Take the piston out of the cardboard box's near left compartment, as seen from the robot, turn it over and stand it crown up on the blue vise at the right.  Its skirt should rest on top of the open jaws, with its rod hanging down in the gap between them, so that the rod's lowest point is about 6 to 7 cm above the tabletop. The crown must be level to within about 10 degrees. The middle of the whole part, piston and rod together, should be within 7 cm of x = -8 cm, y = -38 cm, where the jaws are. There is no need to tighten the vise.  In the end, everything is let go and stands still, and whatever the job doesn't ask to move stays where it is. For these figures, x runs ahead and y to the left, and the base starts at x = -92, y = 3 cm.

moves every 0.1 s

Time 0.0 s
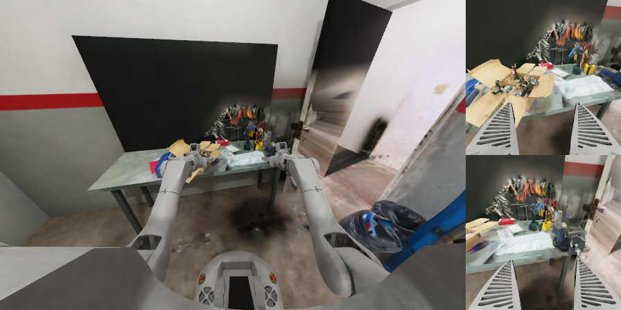C529 R564612438502544590600496500117e553591281 L453613437504545589600499496119e438591281 E500530

B505500501 E499498
B510500504
B515500505
B519500506
B521500506
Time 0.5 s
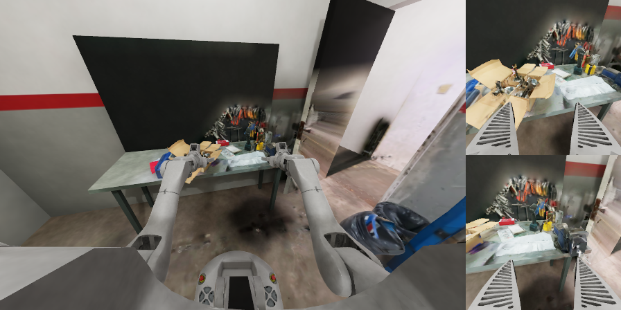C529 R566614445501544590600496500117e555592288 L454615444504545589600499496119e440592288 E500530

B522500506
B522500506
B522500506
B522500507
B522500507
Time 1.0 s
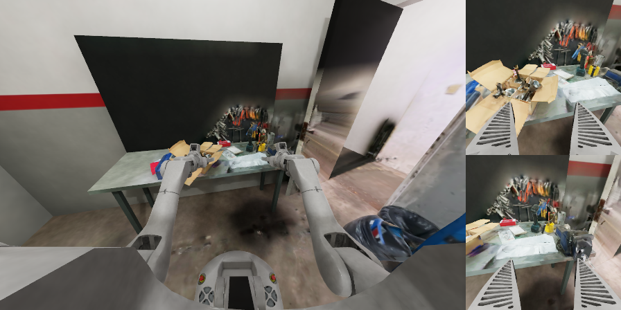C530 R562612443501544590600496500117e551590286 L451613443504545589600499496119e436590286 E500530

B522500507
B522501506
B522501506
B522501506
B522501506
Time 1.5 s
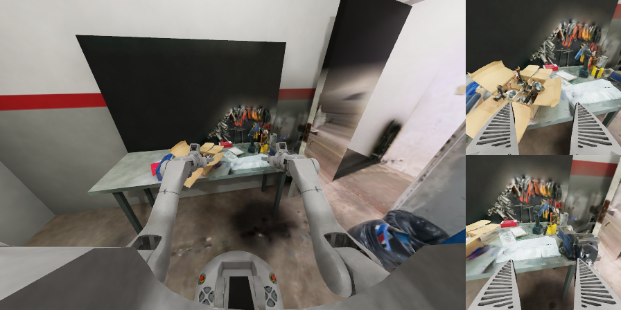C529 R562613438501544590600496500117e552591282 L451614437504545589600499496119e437591281 E500530

B522501507
B522501507
B522502506
B522502506
B522502506
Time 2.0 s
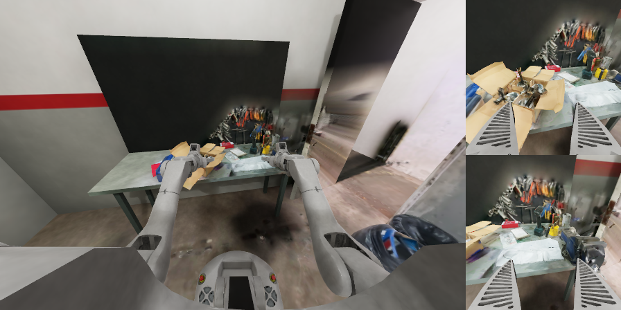C529 R561614440501544590600496501117e552593283 L450616438503545589600499497119e436593282 E500530

B522502507
B522502507
B522502506
B522501506
B522501506
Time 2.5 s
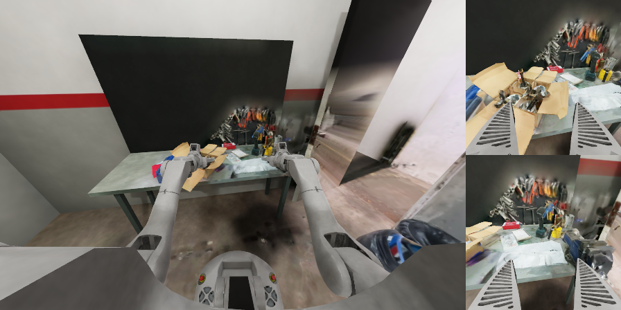C529 R564613439502544590600496499117e552591282 L453614439505545589600499495119e437591283 E500530

B522501506
B522502507
B522502507
B522502507
B522502506
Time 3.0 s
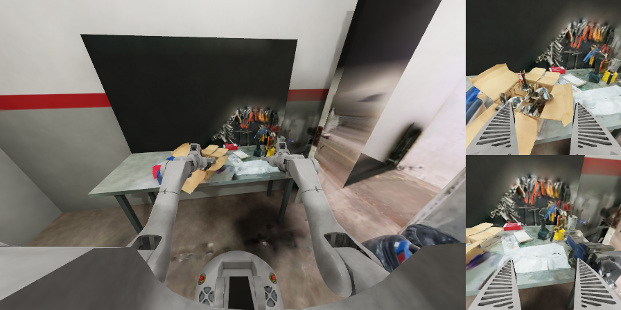C530 R562616440500544590600496502117e554595283 L451617438503545589600499498119e439594281 E500530

B522502506
B522502506
B522502507
B522501507
B522501506
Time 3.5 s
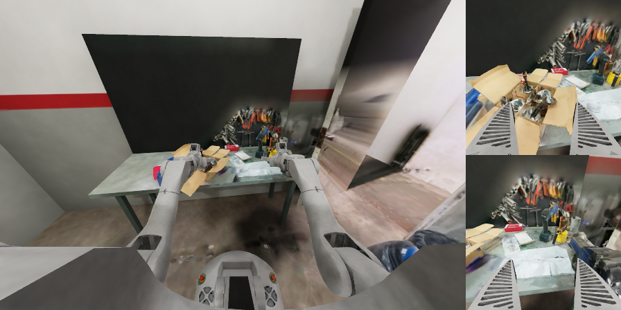C529 R564610443500544590600496502117e556588286 L452611440503545589600499498119e440588284 E500530

B522501506
B522502506
B522502507
B522502507
B522502507
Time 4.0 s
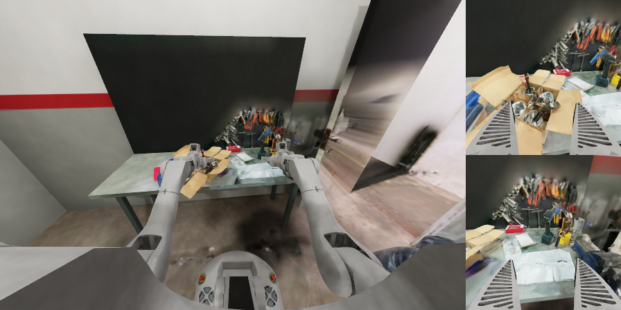C530 R563618438501544590600496500117e552597281 L452619437504545589600499496119e437597281 E500530

B522501506
B522501506
B522501506
B522502506
B522502507
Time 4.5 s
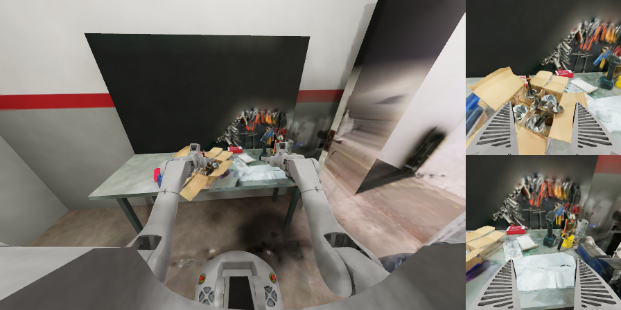C528 R564610442502544590600496500117e553588286 L453611442504545589600499495119e437588286 E500530

B522502507
B522502507
B522501506
B522501506
B523501506
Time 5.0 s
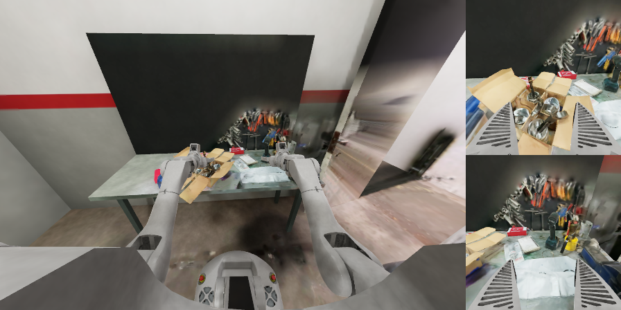C529 R565611446500544590600496501117e556589289 L454612444503545589600499497119e440589288 E500530

B523502506
B523502506
B522502507
B522502507
B522501507
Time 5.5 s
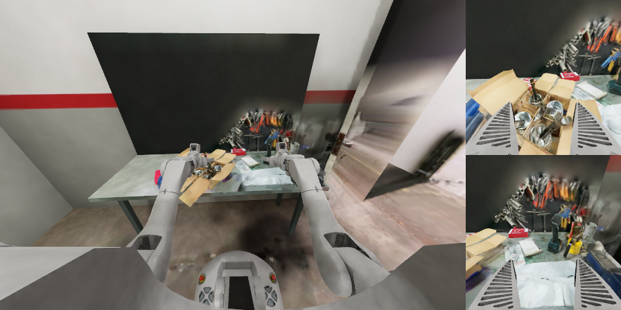C530 R564617439501544590600496501117e555596282 L453618437503545589600499497119e440595281 E500530

B522501506
B522501506
B522501506
B522502506
B522502506
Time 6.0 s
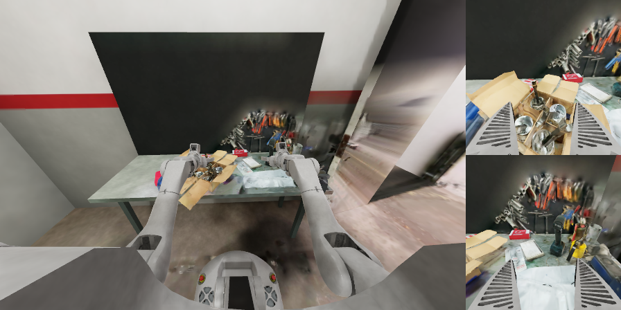C530 R563613440501544590600496501117e553592283 L452614439504545589600499496119e437592282 E500530

B522502507
B522502507
B522501507
B522501506
B523501506
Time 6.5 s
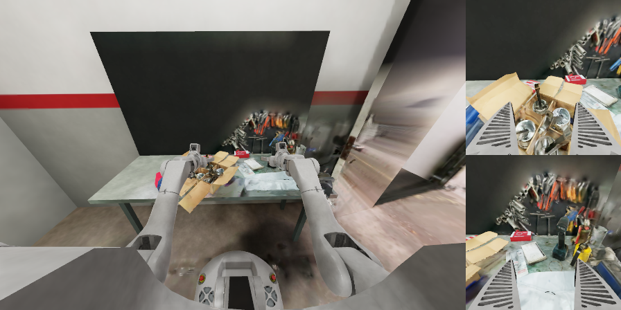C529 R562614442501544590600496501117e552592285 L450615441504545589600499496119e436592285 E500530

B523501506
B523502506
B523502507
B522502507
B522501507
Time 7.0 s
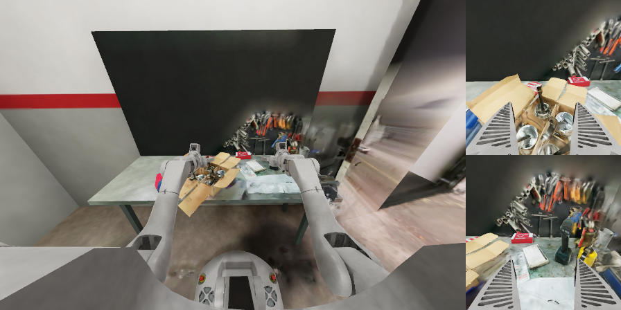C530 R558616444500544590600496501117e550594286 L447617441503545589600499497119e434594285 E500530

B522501506
B517501504
B512501503
B508501501
hold
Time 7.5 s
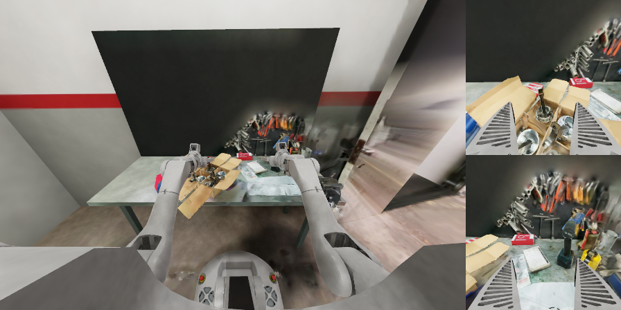C530 R563616435501544590600496501117e553595278 L452617434504545589600499496119e437595277 E500530

hold
hold
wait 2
L489506492496506501491
L478512484493512502491
L475508487494508503500
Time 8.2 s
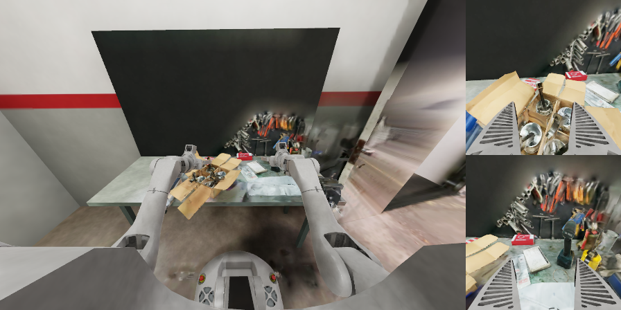C530 R563616435501544590600496501117e553595278 L448621430511550586599500487109e429592277 E500530

L475508487494509503490
L476511484493513502490
L473510487494508502495
L474512488494508502490
L477516485493511502490
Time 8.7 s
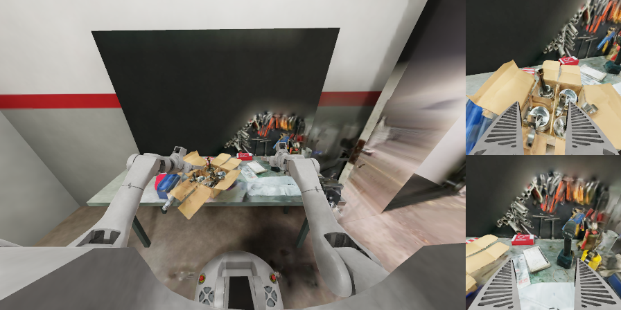C530 R563616435501544590600496501117e553595278 L438627423525559576595500469090e413584276 E500530

L475513488494509503500
L481511492496507502491
L487512493497506501490
L489512494498505501495
L492509496498504501500
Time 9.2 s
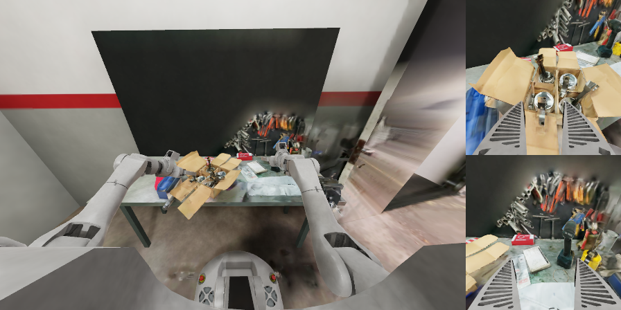C530 R563616435501544590600496501117e553595278 L430634418532565569591500458077e403577277 E500530

L494507497498503501500
L495504498499503500500
L496503498
L496504498499502500500
L498505497
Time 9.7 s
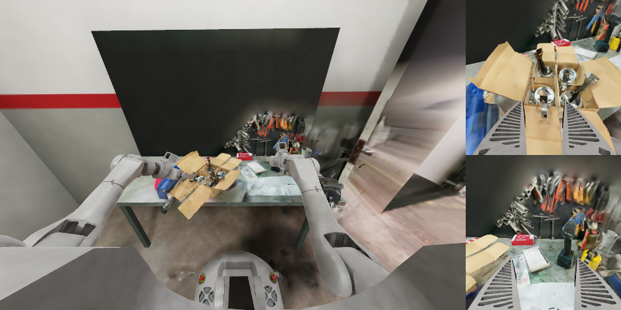C530 R563616435501544590600496501117e553595278 L428637417534567566589499455077e401574277 E500530

L497503498499502500500
L498502499
hold
hold
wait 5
L506511508500502500492
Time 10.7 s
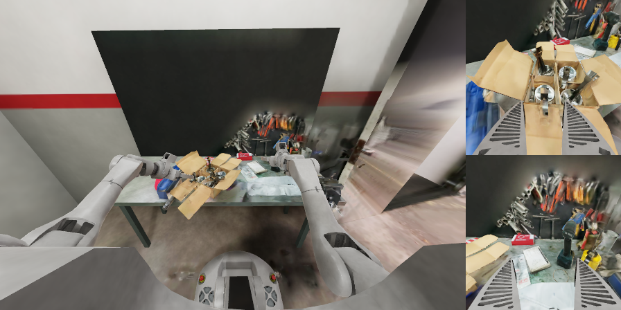C530 R563616435501544590600496501117e553595278 L427639417535568564588499453075e401573278 E500530

L509521515500503500492
L508520518
L504509512
L504508510501501501491
L503511510501501501491
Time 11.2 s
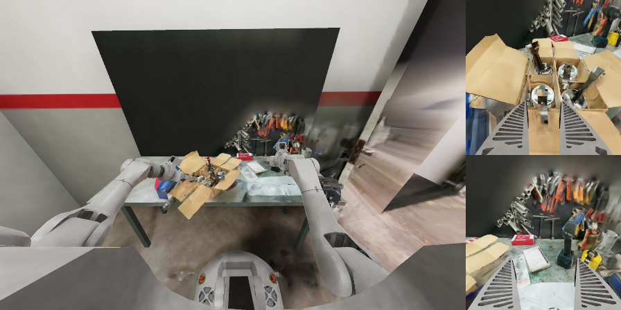C530 R563616435501544590600496501117e553595278 L431647422538567563587499450062e405572285 E500530

L503511510
L502508509
L502506507
L501505506500501501500
L501506505
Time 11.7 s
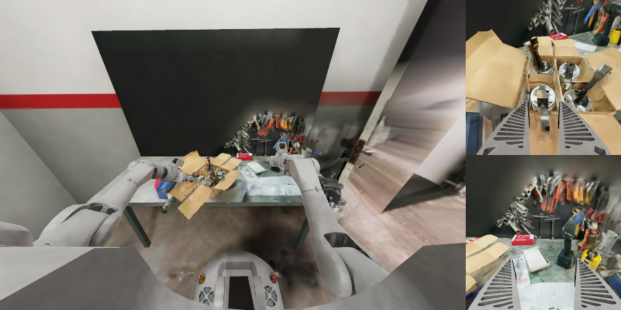C530 R563616435501544590600496501117e553595278 L433651425538567563586499449059e408570289 E500530

L501505506
L502505505
L501504504
L500502502
L499501501
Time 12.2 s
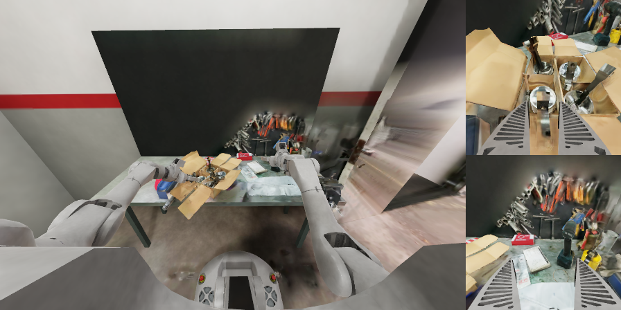C530 R563616435501544590600496501117e553595278 L433652427539567563586498449059e409569292 E500530

L499501501
L499501501
L498501501
hold
hold
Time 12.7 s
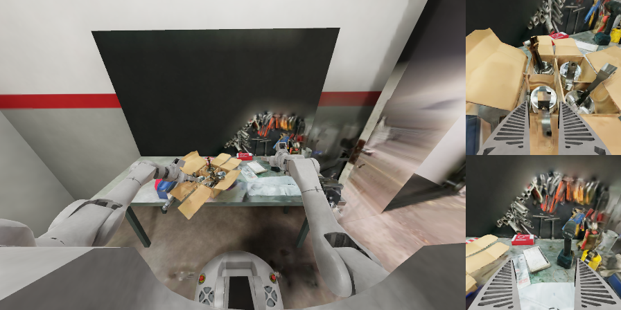C530 R563616435501544590600496501117e553595278 L433652427538567563586499449059e409569292 E500530

hold
hold
L500500500500500500460
L500500500500500500460
L500500500500500500460
L500500500500500500480
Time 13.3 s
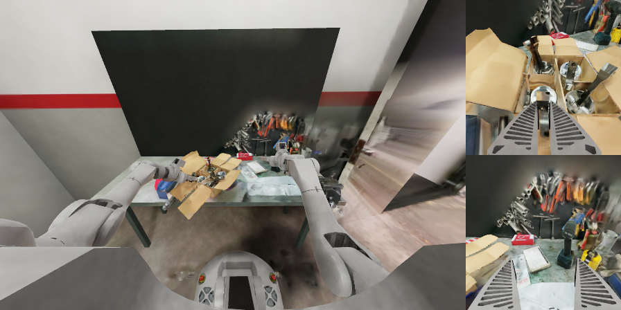C530 R563616435501544590600496501117e553595278 L433652427538567563586499449021e409569292 E500530

L500500500500500500480
L500500500500500500480
R499499496501499502500 L500485500
R499497492503498503500 L500470500
R499497489504498504500 L500461500
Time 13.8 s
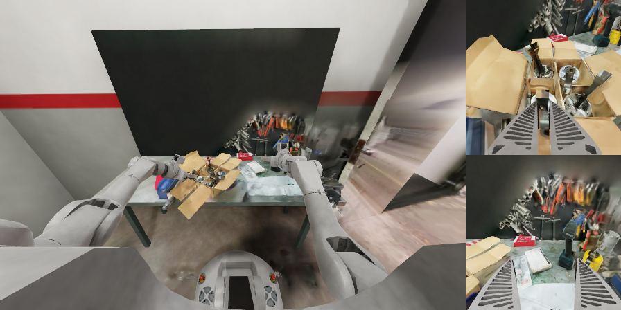C530 R563615434499542591600498502117e554596276 L433647427538568563586500449021e408569291 E500530

R499499491502499503500 L500472500
R498499491502499503500 L500472500
R497497490503498504500 L500466499
R498498489503497505500 L500459500
R499499492502498503500 L500469501
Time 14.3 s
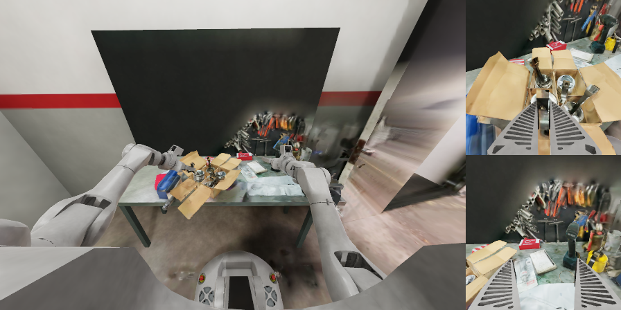C530 R562614429493537593600505505117e555599270 L433632427537568563586500449021e405567290 E500530

R499499491503499503500 L504469500499498496490
R497497489504498504500 L509464497498496493490
R498498488504498504500 L511458498498495492490
R498496486504497505500 L516463496496493489490
R497495483505497507500 L520467494494490486490
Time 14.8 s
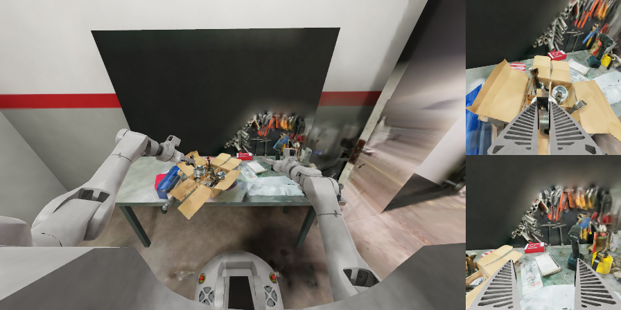C530 R561612425488531594599511509117e556601264 L435618425539568563589489457021e404565291 E500530

R498496482505497507500 L525470492493490485490
R497497481505496507500 L529471491494490484490
R497496482506497506500 L534474489495492483490
R497496482506497506500 L535479486495493483490
R497496482505497507500 L532483482494492481490e485500484
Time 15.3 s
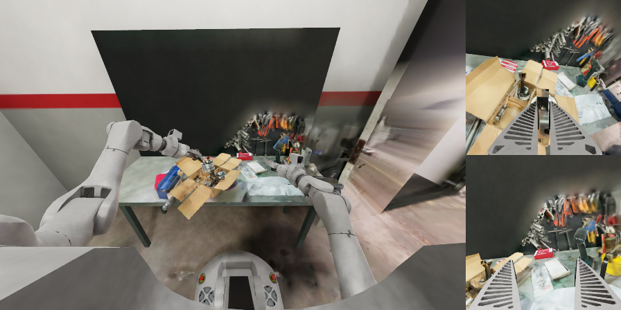C530 R560609416479518596596522517117e556603253 L449606422546562563589462474021e406567291 E500530

R498496482505497507500 L536483478493490478490e495514482
R498497488503498504500 L530486481495492482490e498514485
R499498488503498504500 L533485481495493481490e509524486
R498494486505497506500 L536485482495493480490
R499498489503498504500 L528492488497497487490
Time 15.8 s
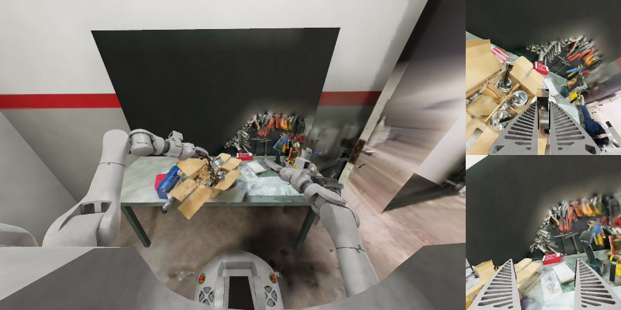C530 R559607410473509596593528523117e556604246 L462601415553554565577437489021e409576285 E500530

R498500488503498504500 L532495486498499487490e508516488
R498496485505497506500 L534489485497496483490e505518481
R500500489503498504500 L522493490498497488490
R499499488503499504500 L520497490497498488490
R498495485504498506500 L529492487497499482490
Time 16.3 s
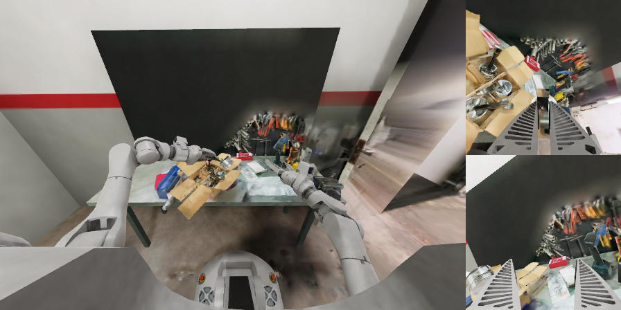C530 R558604404469500595590534529117e556604242 L474599409561545565562422496020e413583279 E500530

R499497482505497507500 L536490484496499479490e503514480
R499497482505497507500 L535493484496498479490e503514478
R499497482505497507500 L530493485496498479490
R498496482505497507500 L531494485496498479490
R499496482505497506500 L534490484496499478490
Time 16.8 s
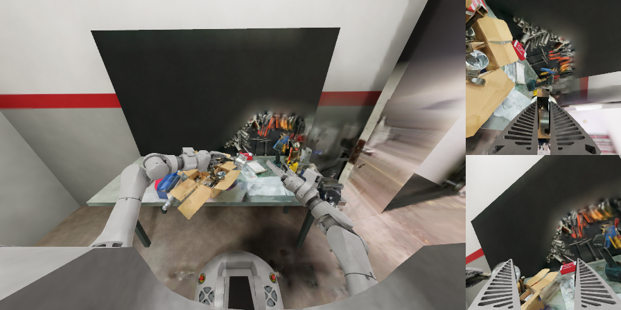C530 R557601395464488592583541538117e554604238 L491598403571528565533406504020e419592270 E500530

R499496482505497506500 L534489484496499478490
R499497483505497507500 L531490485496500478490
R499497483505497507500 L530490486495501478490
R500496483506497507500 L528492486495503479490
R500495482506497507500 L528493486495504479490
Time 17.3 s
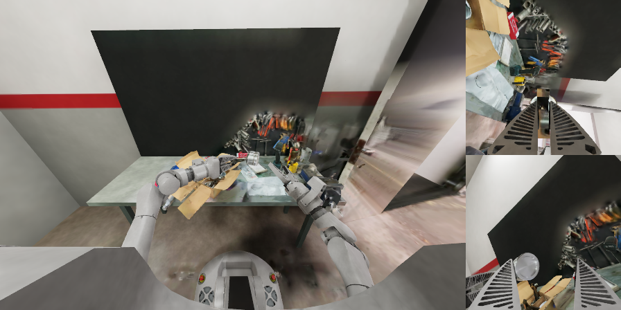C530 R555599387461474588575546547117e553603236 L505597396578508562500401514020e429598264 E500530

R500496483505497507500 L528493485495504479490
R500496483505498506500e503500493 L528492485495504479490
R500496484505498506500e503500494 L525491486496504480490
R498498486504497505500 L521491488497504483490
R499498489503498504500 L516491490498503486490
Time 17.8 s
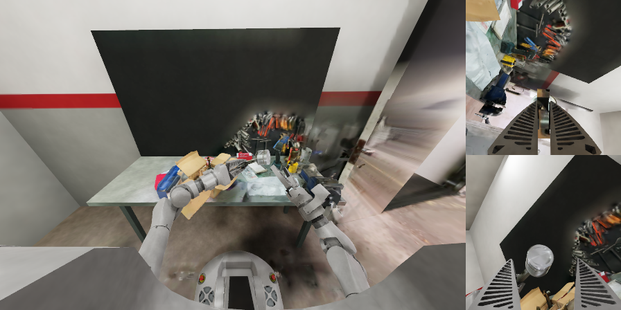C530 R555596380460463584568549554117e553603234 L517598391581492558474406523020e435600263 E500530

R501498494 L509490494500501491490
R501499494501500502500 L507487495500501492490
R501498493502499503500 L508489494500502491490
R501499494502499503500 L508490494500502492490e498499502
R502499496e506501497 L506488496500501493490
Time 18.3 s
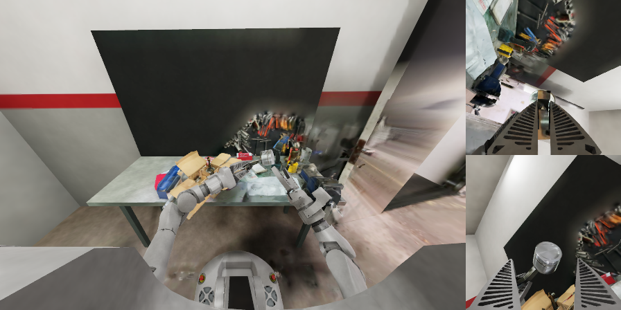C530 R554596377460459582565550557117e553603234 L523598388582484556464411527020e437600264 E500530

R502496496502500501500e506501496 L501489498500500493490
R500499495501499501500 L501491498500500493490
R499500495501499502500 L504490496500501493490
R499500496 L504488496501501494490
R500500498 L501486498501500495490
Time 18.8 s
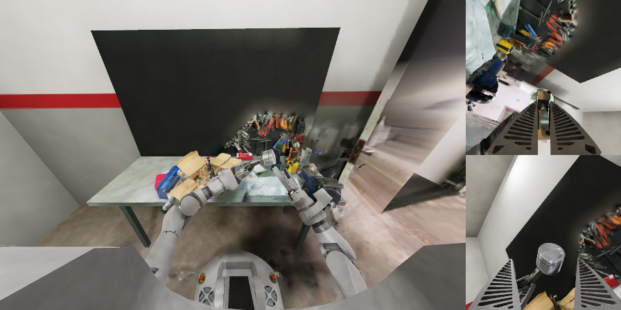C530 R555595375460457581564550558117e554603233 L525598388581480556458414530020e438600264 E500530

R500499498 L499487499502500497490
R500499498 L498488499502500497490e495499501
L498490499
L495490501
L497493501
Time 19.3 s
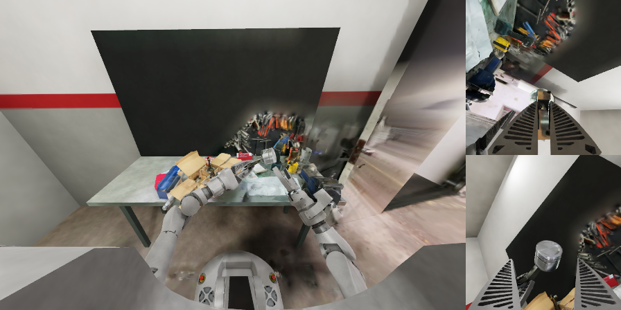C530 R555595375460457581564550558117e554603233 L525596388580478555457415529020e437600264 E500530

L499495500
L500496499
L500498498
L501498498
hold
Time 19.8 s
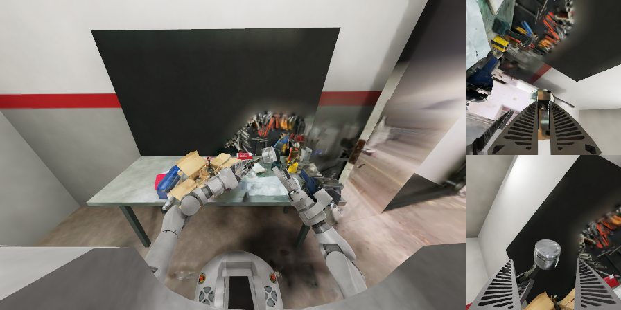C530 R555595375460457581564550558117e555603234 L524595388580477555456415528020e437600265 E500530

hold
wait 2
R496497512500496502500
R493495523500492504500
R492491530499492504500
R491489530499493503500
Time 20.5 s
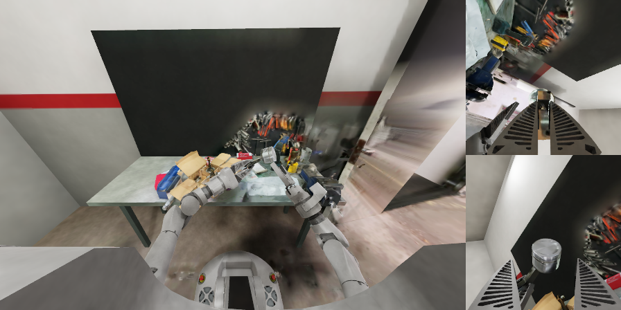C530 R552594381456455578557553563117e557604241 L525595387580477555456415528020e437600264 E500530

R490488527500496502500
R491488522
R492491518
R495496511
R495497509e505500505
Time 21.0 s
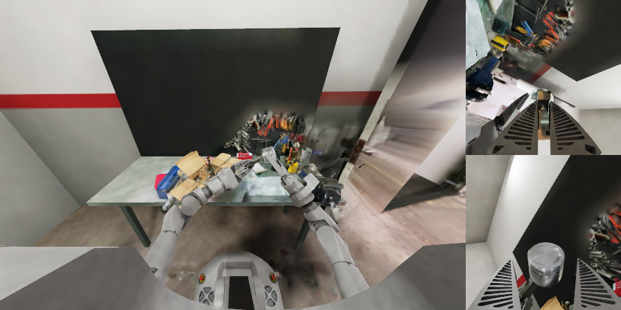C530 R548589390454454576553554565117e557604249 L525595387580477555456415528020e437600264 E500530

R495498509e505500505
R498496509
R498496508
R498496507
R497497507
